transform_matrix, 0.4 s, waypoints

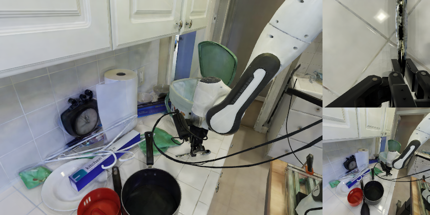R 453 -44 31, 1 0 -100, 63 -78 1, 8. Camera 318 545 592, 40 -76 -51, -86 -50 7
matrix: 0.775 0.632 0.011 0.453 0.632 -0.775 -0.004 -0.044 0.006 0.010 -1.000 0.031; gripper: 0.008

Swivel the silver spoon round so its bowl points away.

matrix: 0.116 0.993 0.005 0.440 0.993 -0.116 0.001 -0.046 0.002 0.005 -1.000 0.044; gripper: 0.000
